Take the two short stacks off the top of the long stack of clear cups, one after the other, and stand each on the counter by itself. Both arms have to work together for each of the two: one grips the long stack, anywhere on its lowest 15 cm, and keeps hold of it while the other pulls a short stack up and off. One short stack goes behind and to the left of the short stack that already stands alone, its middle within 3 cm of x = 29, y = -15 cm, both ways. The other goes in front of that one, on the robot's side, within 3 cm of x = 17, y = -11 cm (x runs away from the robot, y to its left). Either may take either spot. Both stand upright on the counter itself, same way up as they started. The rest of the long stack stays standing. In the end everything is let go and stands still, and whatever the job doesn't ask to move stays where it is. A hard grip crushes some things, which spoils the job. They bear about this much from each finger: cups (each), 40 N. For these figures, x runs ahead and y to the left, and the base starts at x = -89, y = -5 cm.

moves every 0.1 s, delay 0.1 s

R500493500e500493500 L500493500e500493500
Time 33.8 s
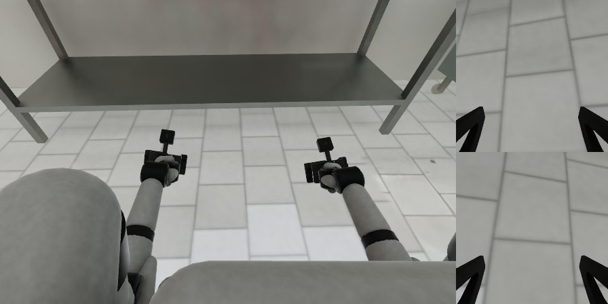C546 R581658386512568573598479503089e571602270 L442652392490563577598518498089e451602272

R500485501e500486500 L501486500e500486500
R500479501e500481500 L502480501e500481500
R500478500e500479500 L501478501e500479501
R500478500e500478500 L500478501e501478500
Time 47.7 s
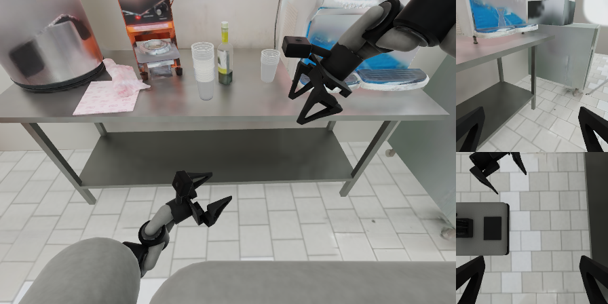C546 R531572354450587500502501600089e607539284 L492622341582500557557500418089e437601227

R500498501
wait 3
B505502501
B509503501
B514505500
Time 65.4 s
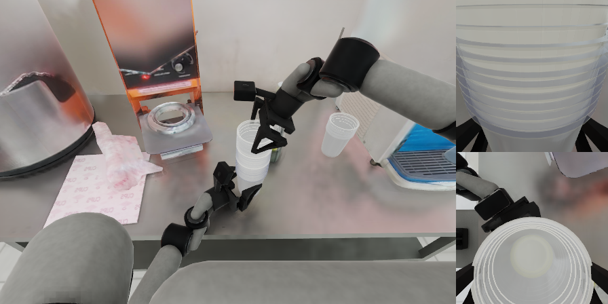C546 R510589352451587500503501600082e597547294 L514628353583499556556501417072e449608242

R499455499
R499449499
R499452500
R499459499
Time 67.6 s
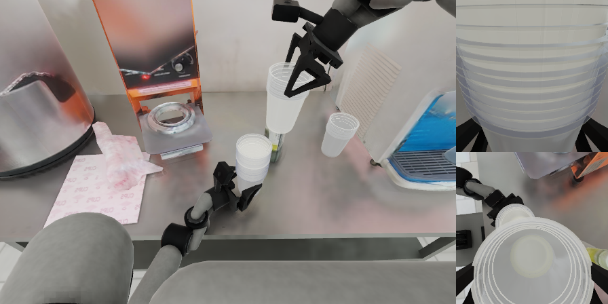C546 R528558360450586507515500599082e602531290 L514628353583499556556501417072e449608242

R556500528500513499500
R551509534500513500500
R548516539500515499500
R533529542500514499500
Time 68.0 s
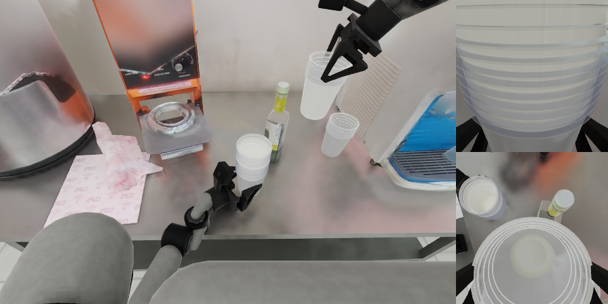C546 R553560374453587518538502592082e604532287 L514628353583499556556501417072e449608242

R518536544501512500500
R505545542500511500500
R499550540500511500500
R496549537500510500500
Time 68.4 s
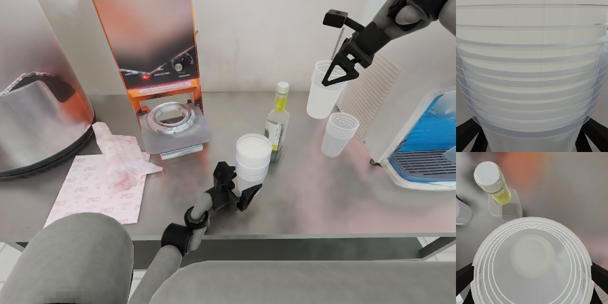C546 R560573390457586526553501585082e599538294 L514628353583499556556501417072e449608242

R498548533500511499500
R500546526501507499500
R500544521
R507543515501502500500
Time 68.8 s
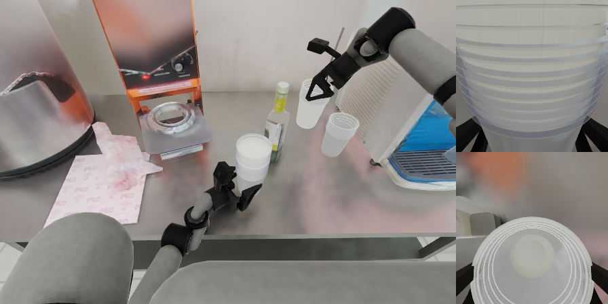C546 R560595403460587530563502578082e589549301 L514628353583499556556501417072e449608242

R511543509501503499500
R509537505
R506530503501501499500
R503520503
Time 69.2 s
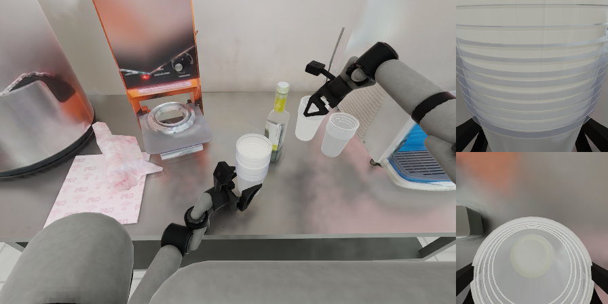C546 R564611405461587531566503575082e585555303 L514628353583499556556501417072e449608242

R502514503
R502510503
R502509503
R502505502
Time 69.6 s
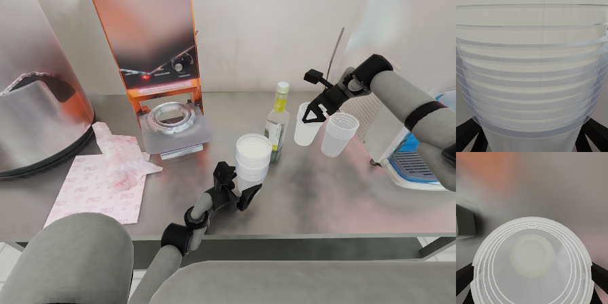C546 R564615406461587532566502575082e584557303 L514628353583499556556501417072e449608242

R501503501
R501500502
R501501501
hold
R502501501
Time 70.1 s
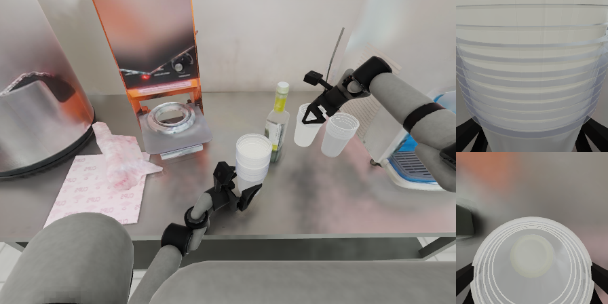C546 R564616406461587532566502575082e584558303 L514628353583499556556501417072e449608242

hold
hold
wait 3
R500500500499500500514
R500500500500500500508
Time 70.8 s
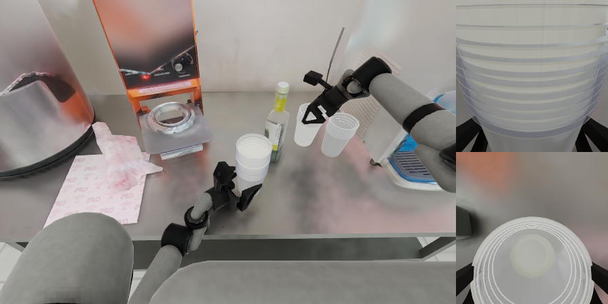C546 R565616406462587533566500575084e584558303 L514628353583499556556501417072e449608242

R500499500500500500506
R499498500
R499498501
R499498501
R501492499
R502485498
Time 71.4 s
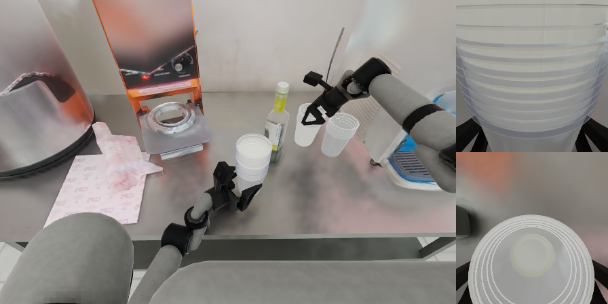C546 R564616406462587533566500575089e585557302 L514628353583499556556501417072e449608242

R503473494
R504465491
R499465481
R494471469499499500500
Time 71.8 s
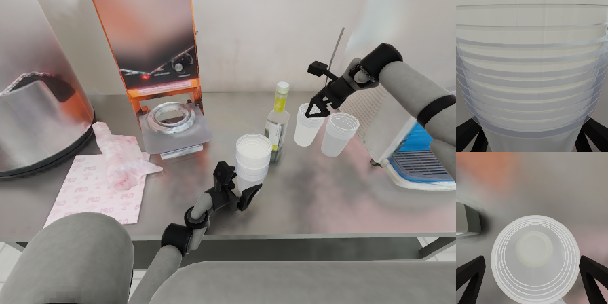C546 R564603402462586533566500575089e591554299 L514628353583499556556501417072e449608242

R489481461499493499500
R490493456498489499500
R487495452498483499500
R485493450498479499500
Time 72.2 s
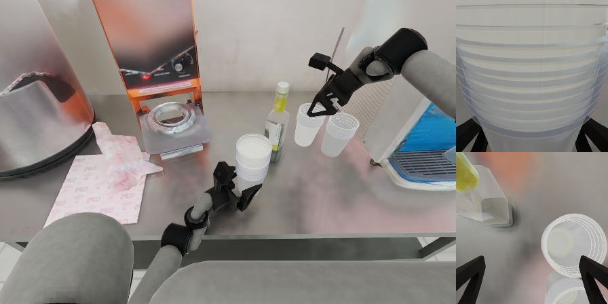C546 R557595386457586527552499585089e601551290 L514628353583499556556501417072e449608242

R482492450499477500500
R481493450499478500500
R481497455498481499500
R481498460498483499500
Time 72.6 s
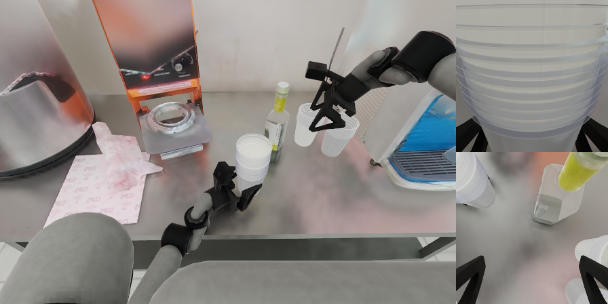C546 R548592367452587513523499597089e608546281 L514628353583499556556501417072e449608242

R475500464498486500500
R469502466498489500500
R466507473499491500500
R467509482500492500500
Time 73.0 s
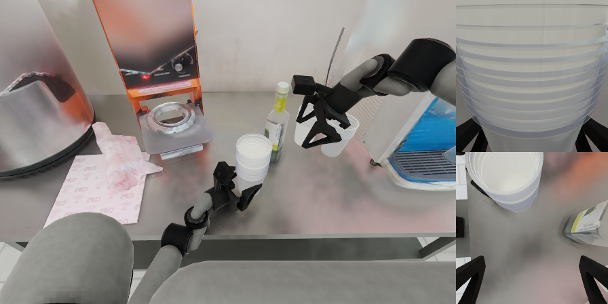C546 R536592354450587502505501600089e609545280 L514628353583499556556501417072e449608242

R470510492500496500500
R470509497
R477506500
R484503501
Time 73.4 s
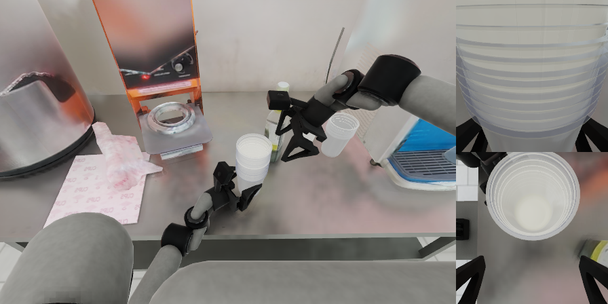C546 R526597351450586499501502600089e606549283 L514628353583499556556501417072e449608242

R495502503
R499501503
R501500502e500494501
R502500501e500494501
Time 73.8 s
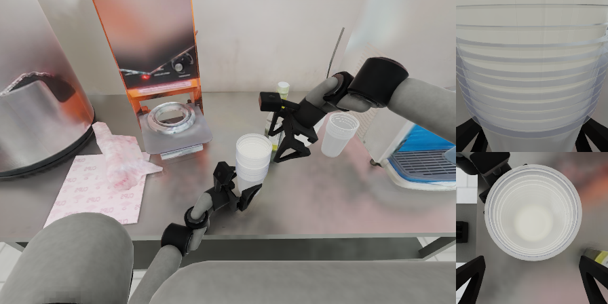C546 R523598351450586500501501600089e605551285 L514628353583499556556501417072e449608242

R501499501
R502499501
hold
R494504500
R487508501
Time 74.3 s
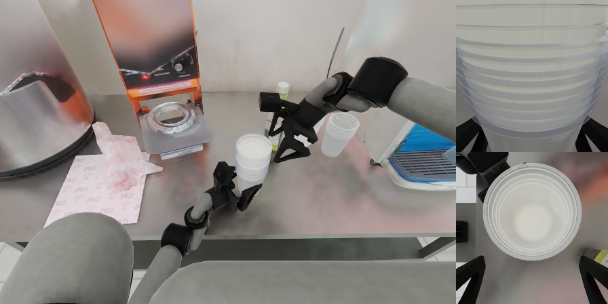C546 R523598351450587500502501600089e604551286 L514628353583499556556501417072e449608242

R481508500
R481505500
R482503502
R482503502
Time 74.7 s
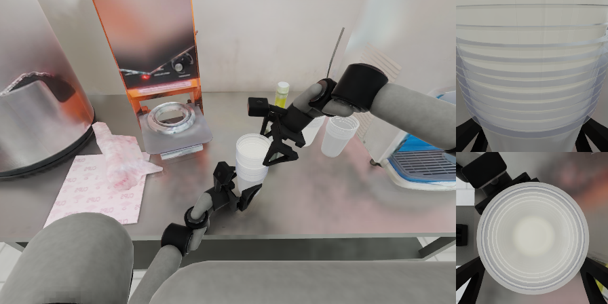C546 R515601351450587499502502600089e600554289 L514628353583499556556501417072e449608242

R483502501
R485501500
R492500501
R497500501
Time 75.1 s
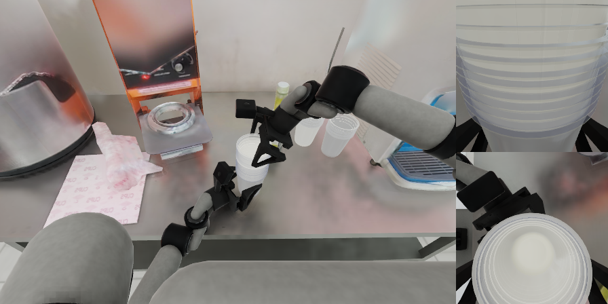C546 R510602351449586499501502600089e597556292 L514628353583499556556501417072e449608242

hold
hold
hold
hold
R500499500500500500495
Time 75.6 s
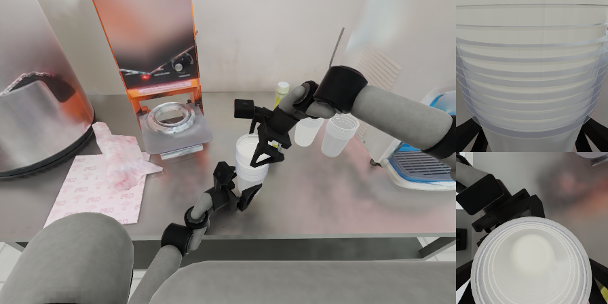C546 R510602352450587500502501600089e597556292 L514628353583499556556501417072e449608242

R500499500500500500495
R500500500500500500490
R500499500500500500490
R500500500500500500490
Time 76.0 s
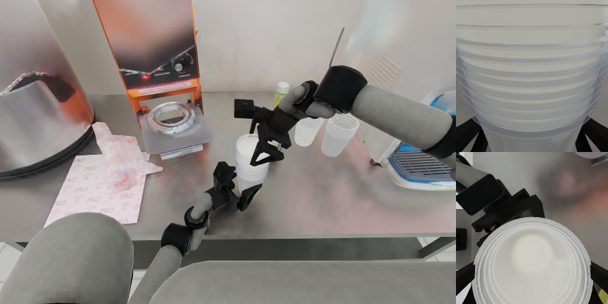C546 R510602352450587500502501600082e597556292 L514628353583499556556501417072e449608242

R500500500500500500495
R500499500500500500495
R500493500500500500495
R500486500500500500505
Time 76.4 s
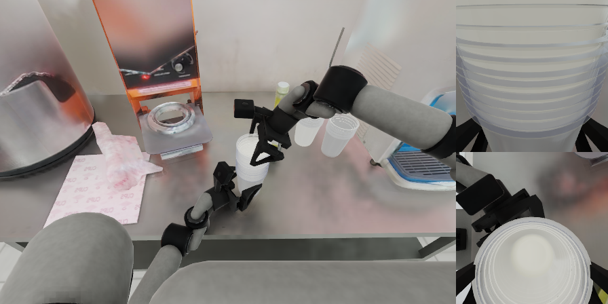C546 R510602352450587500502501600082e597555292 L514628353583499556556501417072e449608242

R500475500
R500466500
R499454500
R499448499
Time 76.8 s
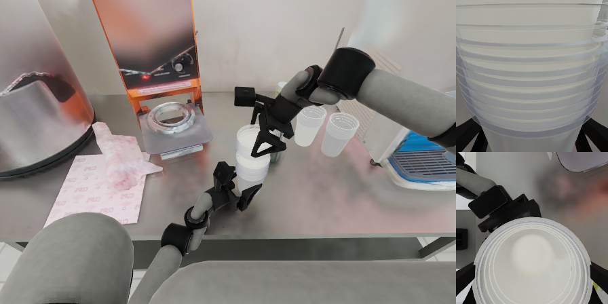C546 R510591352450587500503502600082e597550294 L514628353583499556556501417072e449608242

R499449499
R498457498
R499471497
R499478498
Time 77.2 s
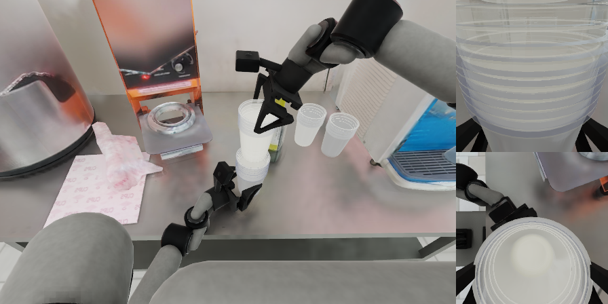C546 R510575353451587501503500600082e597542295 L514628353583499556556501417072e449608242

R499488497
R499494498
R499497498
R499497497
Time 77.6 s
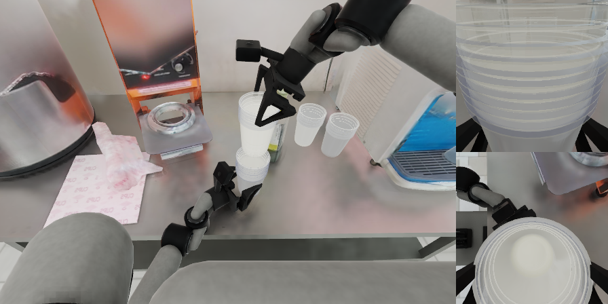C546 R510572352451587501502501600082e597540296 L514628353583499556556501417072e449608242

R498497497
R499497497
R499498498
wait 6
R507496502500502500500
R515494504500505500500
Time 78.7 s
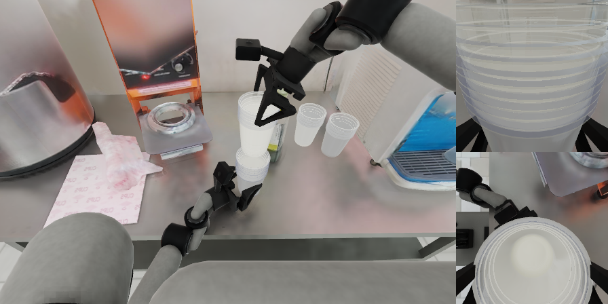C546 R510571352450586500502501600082e598540295 L514628353583499556556501417072e449608242

R532493509500510499500
R543494512500513499500
R555503516500517499500
R559512518500520499500
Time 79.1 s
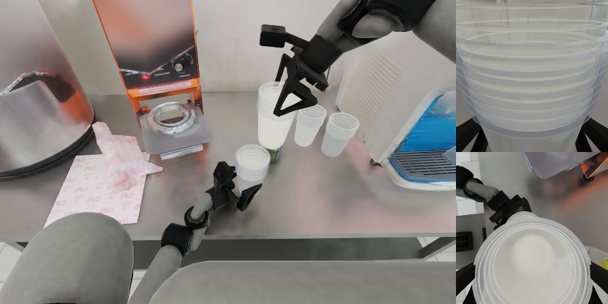C546 R526567356450586510519500598082e603539289 L514628353583499556556501417072e449608242

R558529518499520499500
R552539517499519499500e516512478
R542547515499518500500e510517484
R538546518500518500500
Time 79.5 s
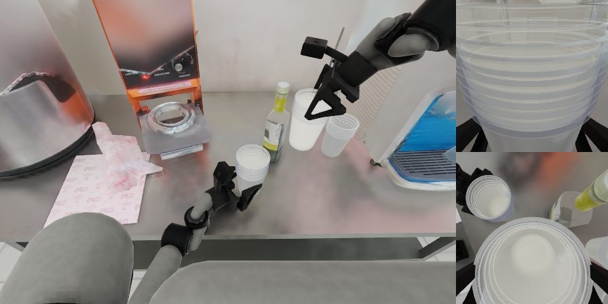C546 R547580363456587522545500589082e609544282 L514628353583499556556501417072e449608242

R527546519500512500500
R518548517499506500500
R508546518500503500500
R503545517501504500500
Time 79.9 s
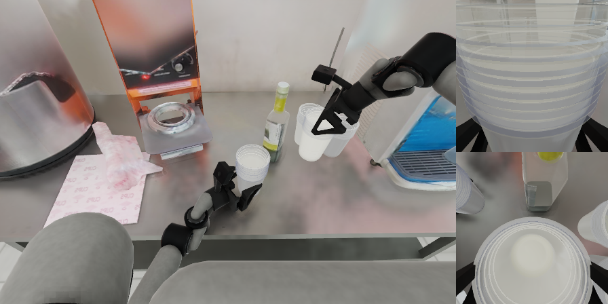C546 R556598370458587527556501583082e608553280 L514628353583499556556501417072e449608242

R499537514501503500500
R498531511500502500500
R500522508
R500515506
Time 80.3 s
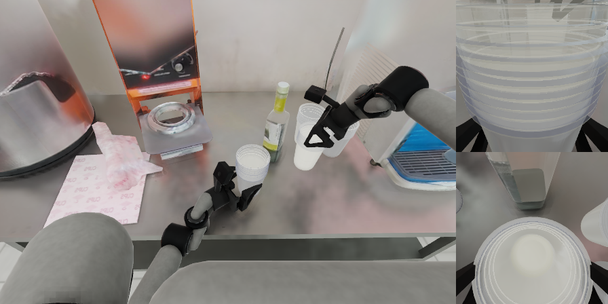C546 R555611374458587527558503581082e605560282 L514628353583499556556501417072e449608242

R500513503
R501513502
R501510501
R501506501
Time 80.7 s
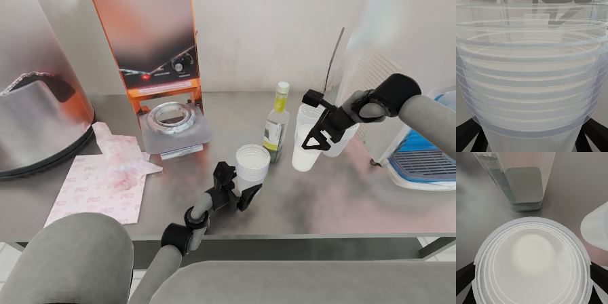C546 R555614375458587528558502581082e604562282 L514628353583499556556501417072e449608242

R500503502
R501502502
hold
hold
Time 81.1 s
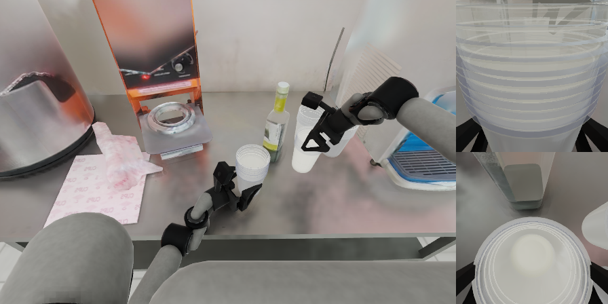C546 R555615375459587528558501581082e604562282 L514628353583499556556501417072e449608242

hold
R500500500500501499514 L500499500500500500518
R500500500500501499508 L500499500500500500518
R499500499500500500506 L500499500500500500511
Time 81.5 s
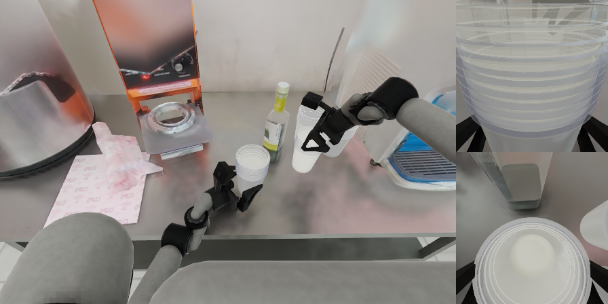C546 R555615376459587529559500581088e604562282 L514628353583499556556501417087e448608242

hold
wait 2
R501491499 L495499496
R502484498 L491499493
R503474495 L483500487
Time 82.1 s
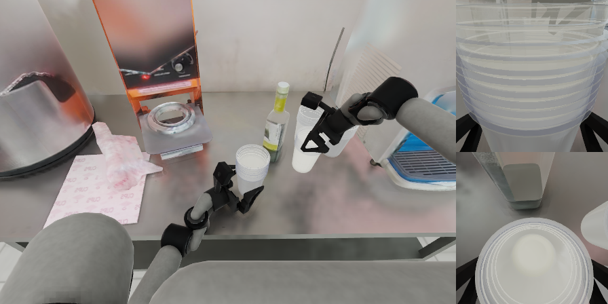C546 R555614375460587528559501581089e605561281 L513628352583500556556500417088e447608240

R505465494 L477500483
R503462487 L475500480
R502464479 L477500479
R501470476 L479500481
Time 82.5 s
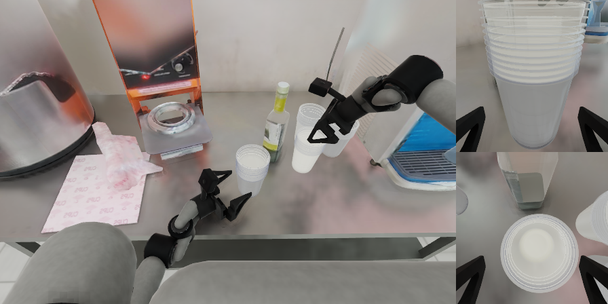C546 R556601371459587529559500581089e608556280 L504628347582500557557500418088e443606235

R503477476 L481499483
R502487480 L486499487
R501491487 L490499490
R501497493 L496498494
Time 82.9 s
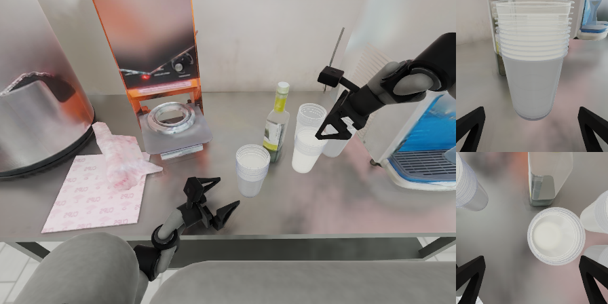C546 R556591362459587529559500581089e612552275 L496629341583500556556500417088e440603230

R501498498e502493498 L499497497
Re502493499 L501496499
L501497499
R500498501 L500497498
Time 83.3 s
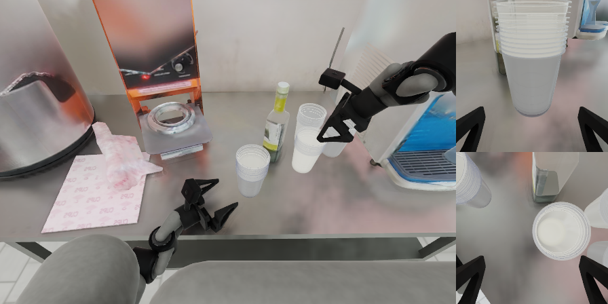C546 R556592361460587528559501581089e612551274 L496629341583500556556500417088e439603229

L500497499
L500498499
hold
hold
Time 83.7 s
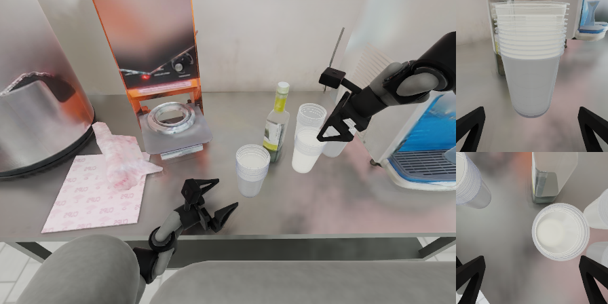C546 R556592361460587529559501581089e612551274 L496628340583500556556500417088e439603229

hold
hold
hold
hold
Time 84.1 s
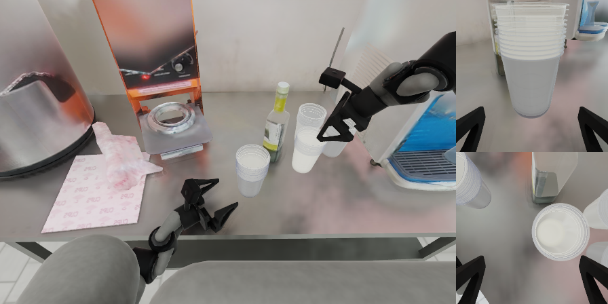C546 R556592361460587529559501581089e613550274 L496628340583500556556500417088e439603229

hold
hold
hold
hold
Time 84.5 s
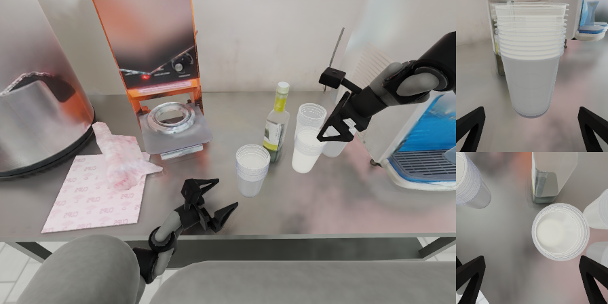C546 R556592361460587529559501581089e613550274 L496628340583500556556500417088e439603229

hold
hold
hold
hold
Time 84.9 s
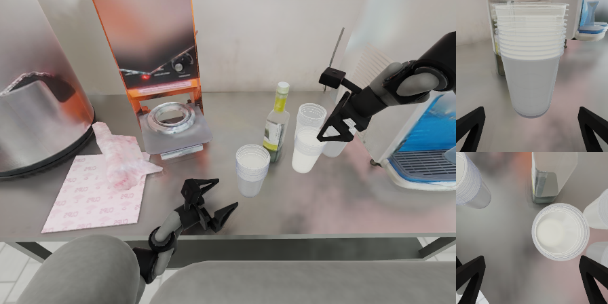C546 R556592361460587529559501581089e613550274 L496628340583500556556500417088e439603229

done
